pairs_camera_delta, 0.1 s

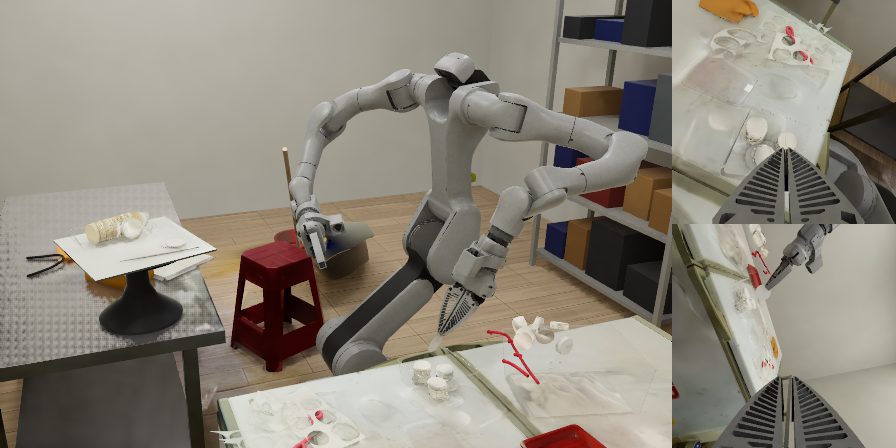R -39 103 1829, 16 46 -88, -24 -84 -48, 12. L 248 245 1574, -47 86 17, -69 -48 54, 1. Camera 911, 0 -94 -34

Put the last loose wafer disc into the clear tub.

R: position x=+0 y=+0 z=+0 grip=+2 | L: position x=+28 y=-5 z=-31 rotation rx=-7.1 ry=+11.3 rz=-6.5 grip=-1
